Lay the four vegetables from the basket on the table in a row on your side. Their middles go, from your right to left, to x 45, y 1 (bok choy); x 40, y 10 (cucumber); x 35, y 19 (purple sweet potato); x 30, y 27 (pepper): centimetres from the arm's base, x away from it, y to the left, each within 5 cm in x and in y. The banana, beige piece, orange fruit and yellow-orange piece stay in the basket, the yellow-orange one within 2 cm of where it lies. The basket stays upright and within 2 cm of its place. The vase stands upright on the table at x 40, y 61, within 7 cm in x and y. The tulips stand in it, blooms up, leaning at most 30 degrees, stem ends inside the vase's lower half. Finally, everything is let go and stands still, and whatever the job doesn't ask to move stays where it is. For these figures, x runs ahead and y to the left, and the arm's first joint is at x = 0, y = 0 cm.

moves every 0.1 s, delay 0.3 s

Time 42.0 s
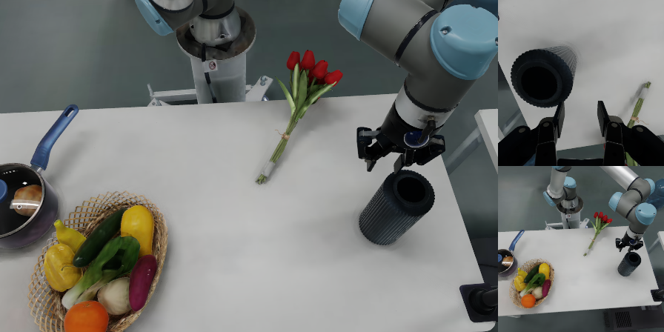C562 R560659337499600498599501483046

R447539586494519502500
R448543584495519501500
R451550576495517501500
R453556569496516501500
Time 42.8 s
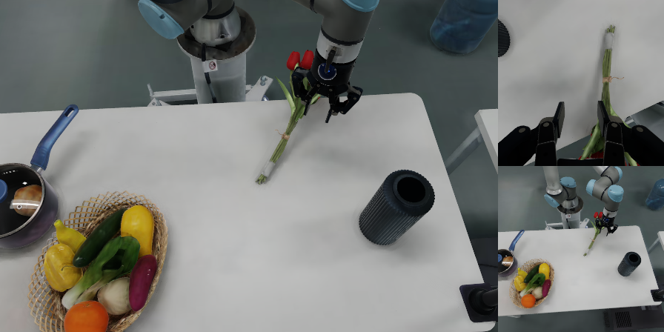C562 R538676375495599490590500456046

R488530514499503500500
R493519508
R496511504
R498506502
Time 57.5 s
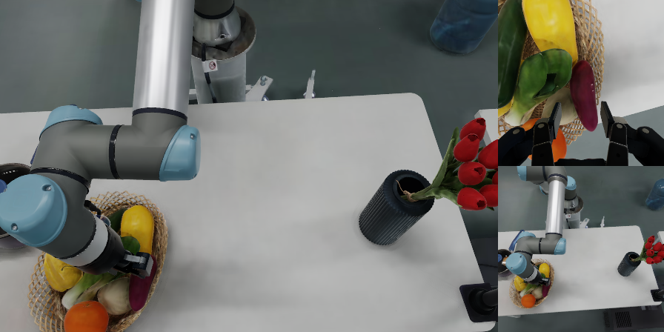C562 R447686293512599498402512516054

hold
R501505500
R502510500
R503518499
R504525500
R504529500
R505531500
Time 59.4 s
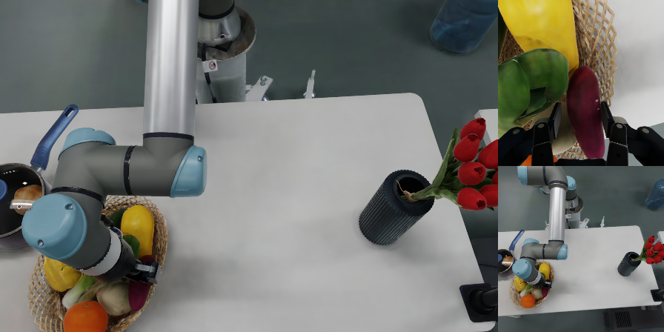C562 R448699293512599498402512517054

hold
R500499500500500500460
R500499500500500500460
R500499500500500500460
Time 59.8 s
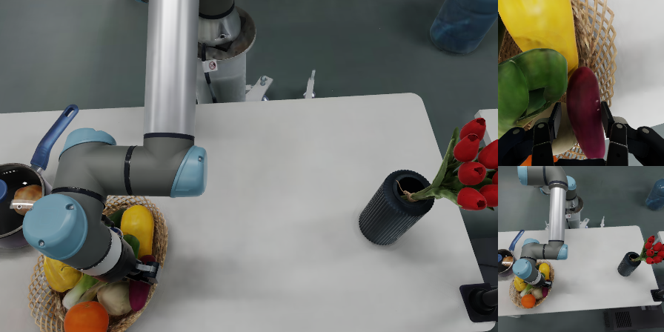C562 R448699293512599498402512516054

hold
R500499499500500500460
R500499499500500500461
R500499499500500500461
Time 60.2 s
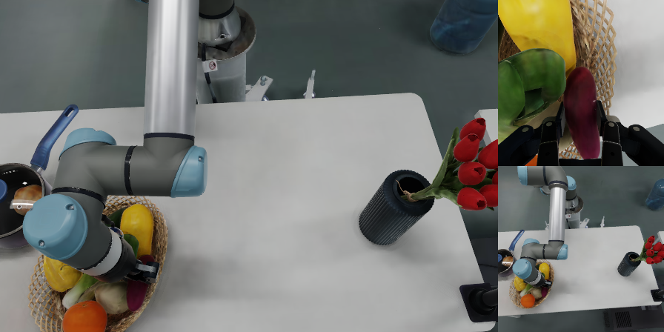C562 R449699293512599498402512516040

R500499499499500500461
R500494500
R500488500
R500474502
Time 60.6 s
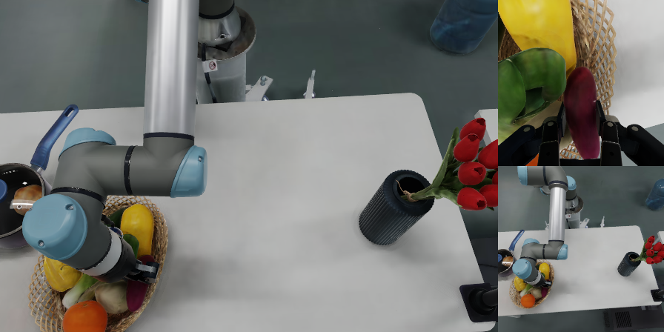C562 R449699292512599498402512516039

R501460504
R503450509
R505445513
R506451514
R506458514
R504471510
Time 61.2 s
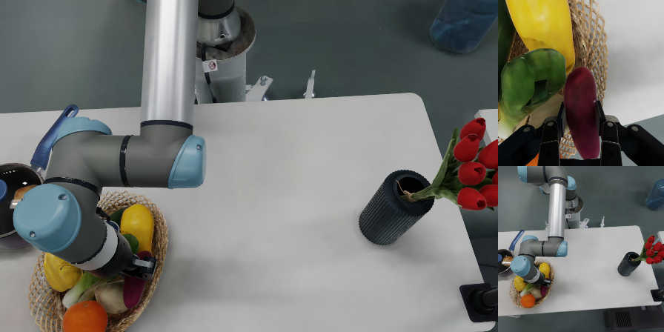C562 R449689294512599498402512516039

R503481507
R502490504
R501494503
R500497502
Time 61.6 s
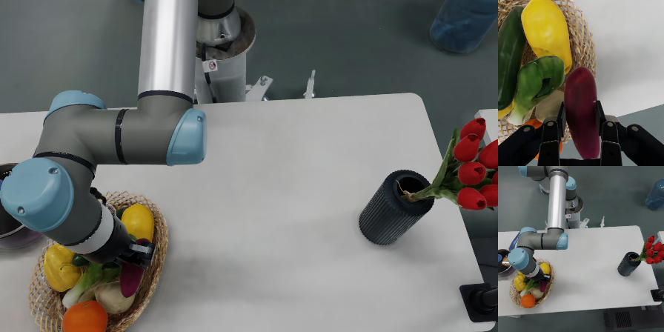C562 R450680297512599498402512516039

R500498501
hold
hold
hold
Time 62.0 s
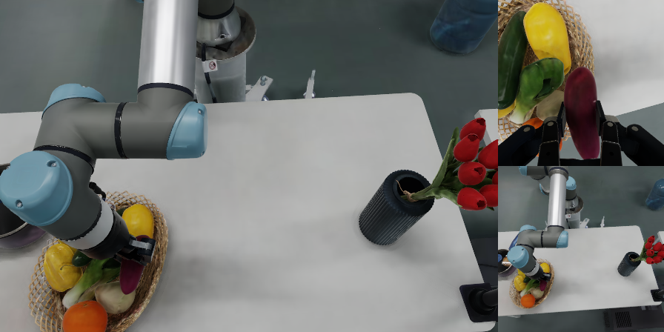C562 R450679297512599498402512516039

hold
R503500507501500500490
R506499514502499501490
R512498530504497501490
R518496544506496502490
R525496563508493503490
R531497578510492503490
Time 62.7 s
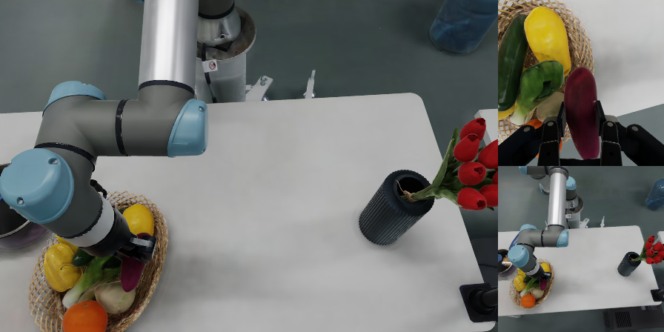C562 R451679299512599499402512516039

R536500590511490504490
R539503598512490504490
R541508603512489504490
R541512605512489504490
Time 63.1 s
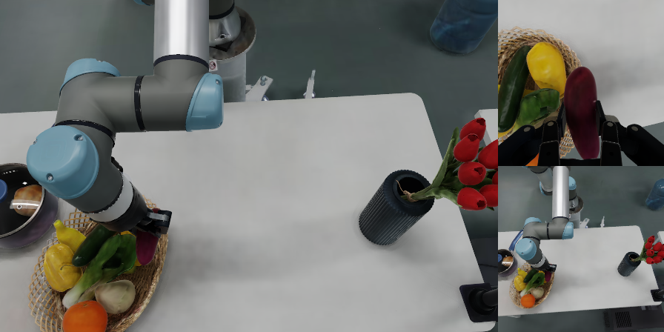C562 R458678315510599506401509512039

R541519605512490504490
R540525604512490504490
R539531602511490504490
R538535600511490504490
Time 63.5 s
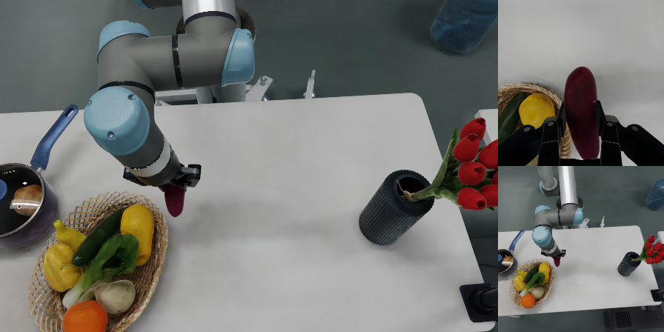C562 R467679336506599516400505504039

R535542591510491503490
R532547583509492503490
R525553565507494502490
R519558550505496502490
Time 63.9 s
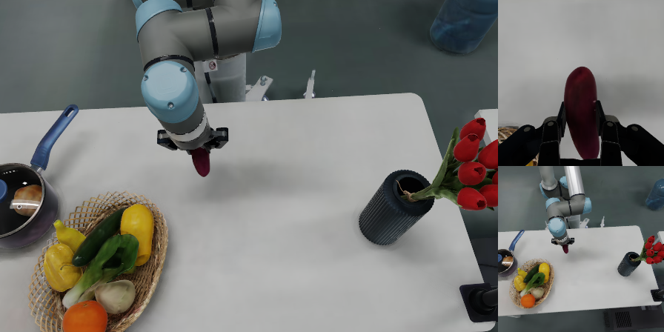C562 R478687364500596527400502495039

R512552533503498501490
R508546520
R504532511
R502520506
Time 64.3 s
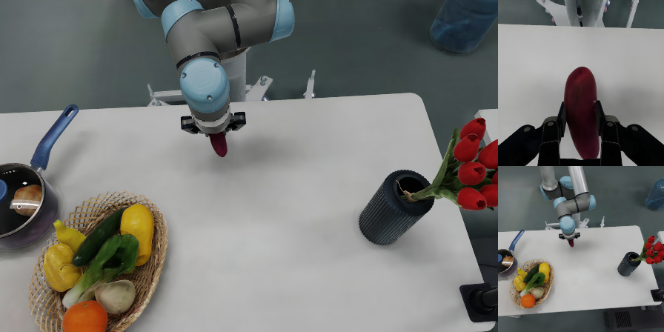C562 R484698378498595532400500491038

R501512503
R501506502
R500504501
R500502500
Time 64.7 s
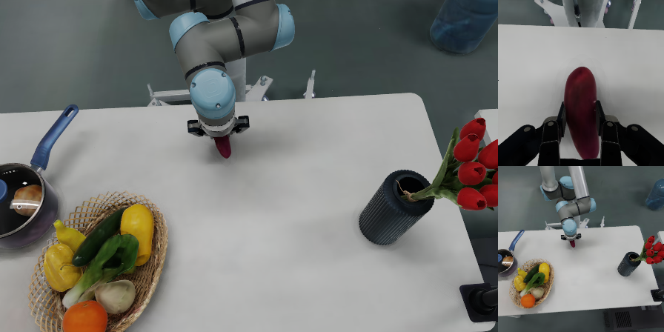C562 R485706381497595532400500490038

hold
hold
hold
hold
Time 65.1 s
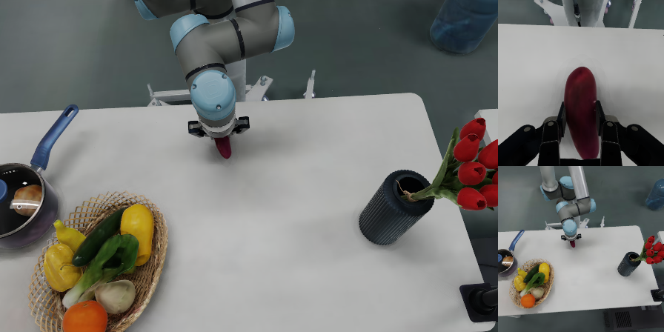C562 R485707382497595533400500490038

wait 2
R500500500500500500515
R500500500500500500516
R500500500500500500516
R500500500500500500516
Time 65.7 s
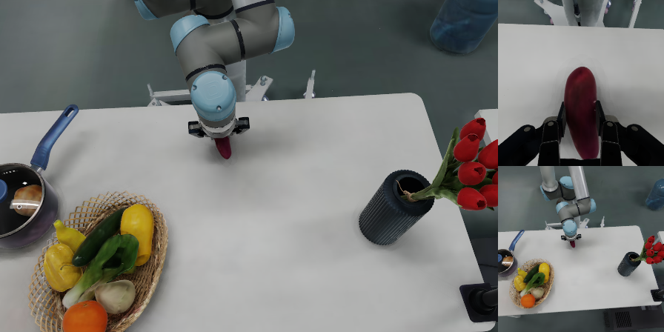C562 R485708382497594533400500490038

R500493499500500500511
R501486498
R501470495
R501456492
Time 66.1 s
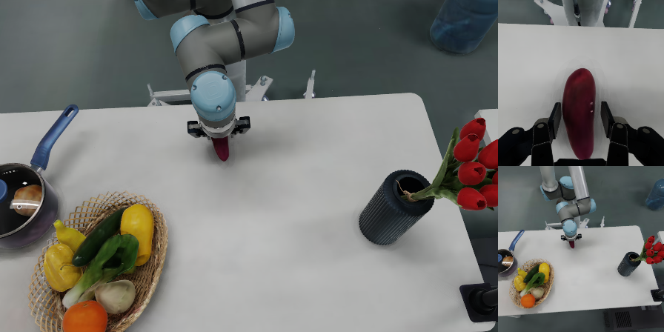C562 R485708382497594533400500490054

R492442480497502501500
R484431470494505501500
R466440453488510502500
R451451441484515503500
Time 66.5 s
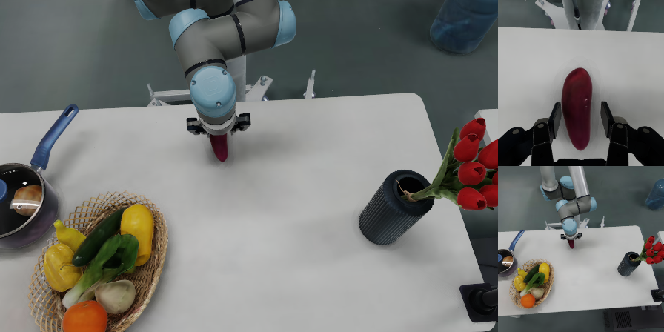C562 R485700380497594533400500491054

R438465431480519504500
R430475426478521504500
R425481422477522505500
R423485421477523505500
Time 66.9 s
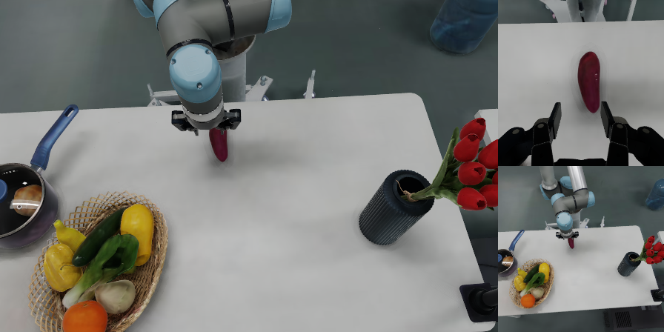C562 R479688371498597525400498498054

R422487421476523505500
R422489421476523505500
R424494423477522504500
R425499425478521504500
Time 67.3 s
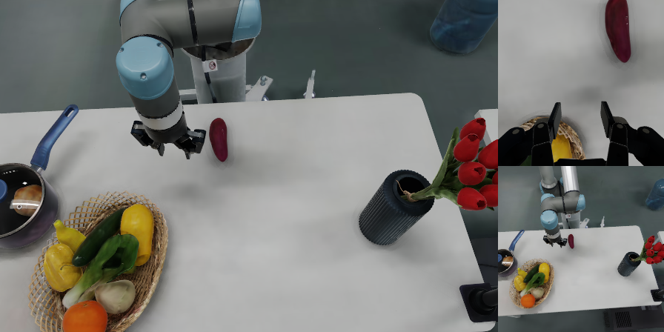C562 R461683352497600507401496516054

R433506432481518504500
R440512439484515503500
R453515452488511502500
R464516463492508502500
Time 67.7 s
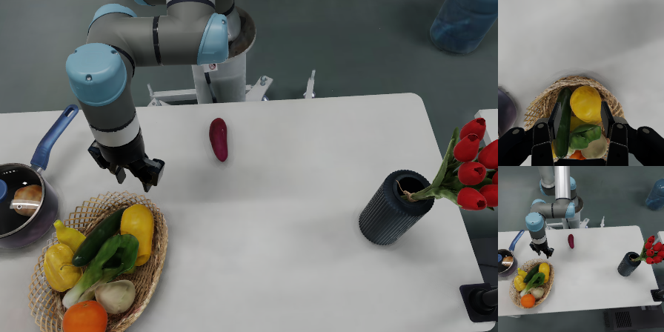C562 R441681331492599487407498537054

R477513476495506501500
R486509485497504501500
R493505492
R497503496
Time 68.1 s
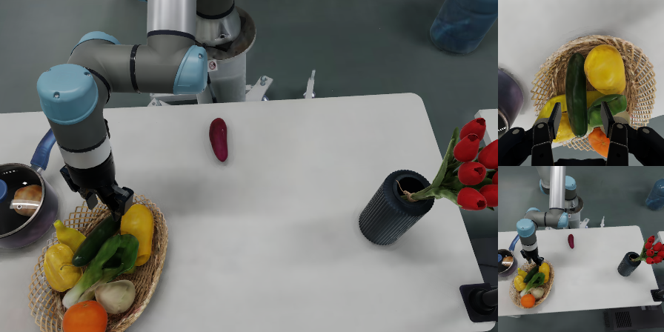C562 R431684321489597479410500544054

R498501498
hold
hold
hold
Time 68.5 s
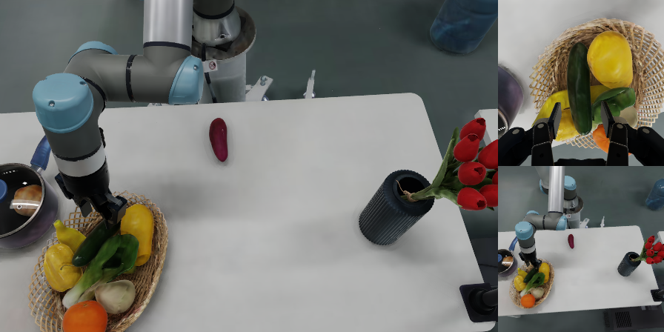C562 R428686318488597477412500547054

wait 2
R500506499
R499511498
R498519496
R498525495
R497529495
R497531494
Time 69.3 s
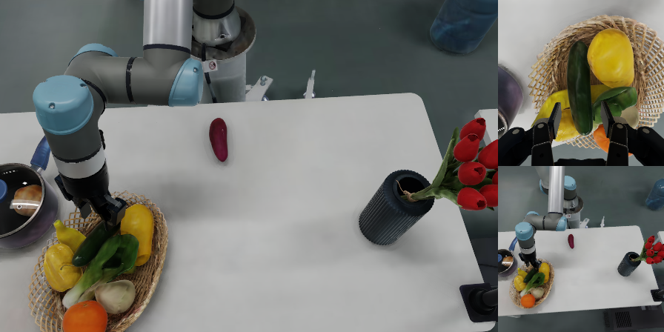C562 R428687317488597477412500547054

R497533494
R497533494
R497531494
R497529495
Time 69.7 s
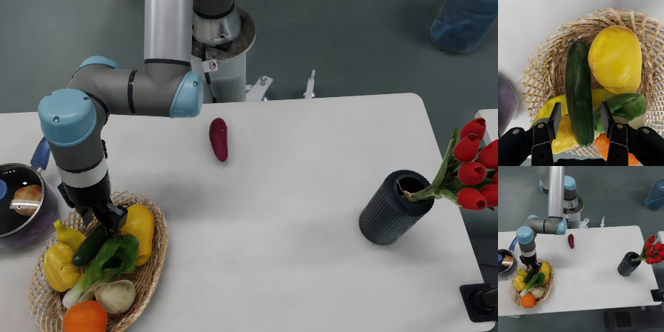C562 R427693316488597477412500547054

R498521496
R499514498
R500508499
R500504500
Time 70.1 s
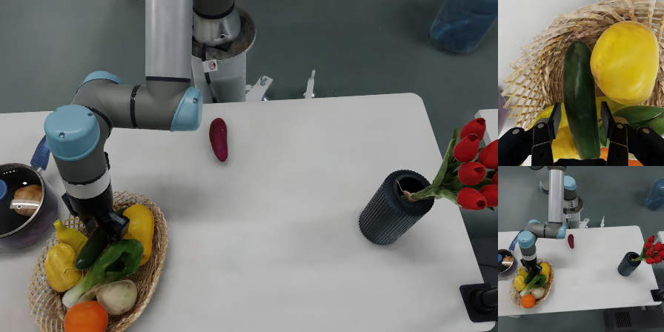C562 R426701314488597477412500547054

R500502500
hold
hold
hold
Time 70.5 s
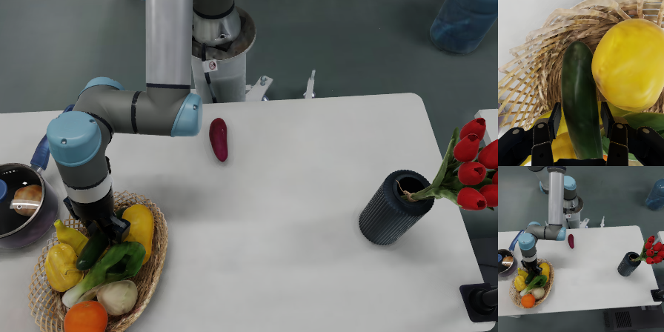C562 R426703314488597477412500547054

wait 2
R500500500500500500460
R500500500500500500460
R500500500500500500460
hold
R500500500500500500460
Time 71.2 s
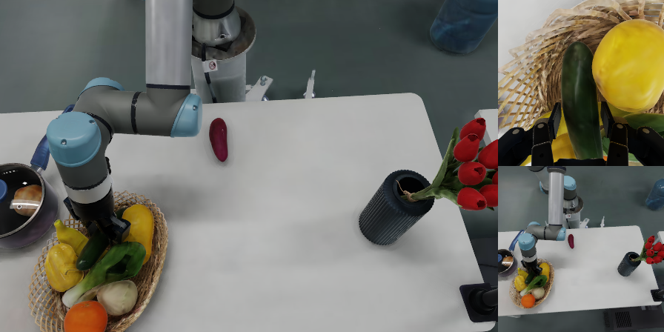C562 R426703314488597477412500547053

R500500500500500500460
R498498499500497500460
R496496498500495500460
R494486497500491500490
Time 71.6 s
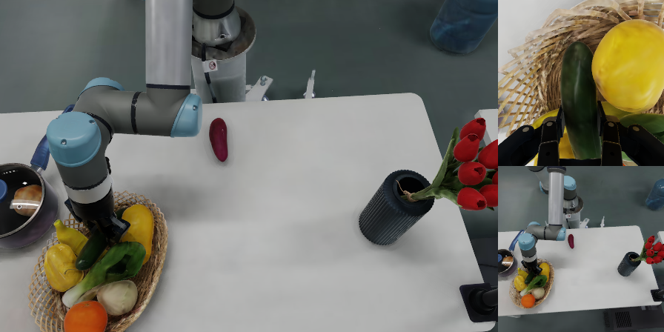C562 R426703314488597477412500547040

R491477495500488500490
R494463498500489500490
R497449501500491500490
R501445506500495500490
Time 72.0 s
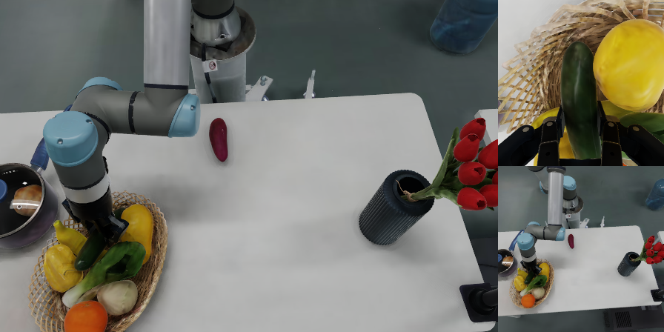C562 R425702314489597477410500543040

R504444511499497500490
R505452511
R506460510
R505472507
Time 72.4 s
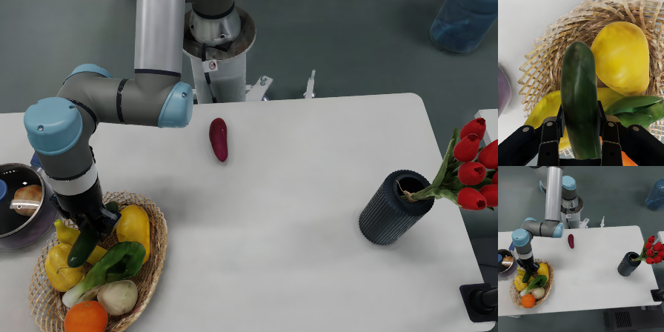C562 R424692314491597477407500536040

R504482505
R502490503
R501494501
R501496501
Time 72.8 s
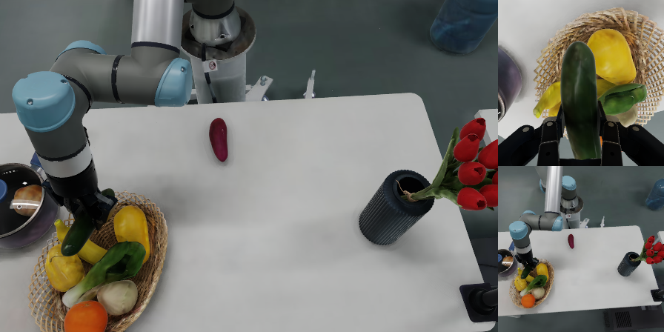C562 R425683316491597476406500535040

R501497500
R501498500
hold
hold
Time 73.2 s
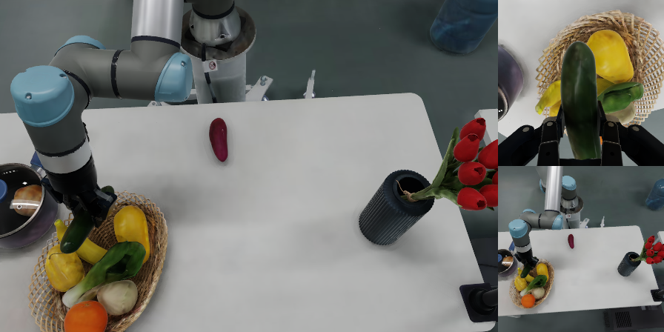C562 R426681317491597476406500535040

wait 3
R503500506502499500490
R506499513503498500490
R514498527506495499490
R520497539508493499490
R529498556512490499490
